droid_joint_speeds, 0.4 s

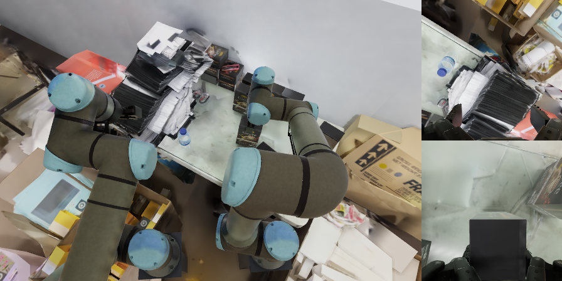R joints 76 -86 115 -120 -90 -83, 491 -196 132, 0 0 -100, -94 35 0, 60. L joints 74 -126 113 -103 -82 -14, 370 279 409, 46 2 -89, -1 100 2, 87. Camera -103 23 1041, 50 -3 -86, -6 -100 0

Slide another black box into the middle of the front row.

[-0.06, 0.10, -0.11, 0.02, 0.00, 0.03, 0.32, 0.00, 0.00, 0.00, 0.00, 0.00, 0.00, 0.00]
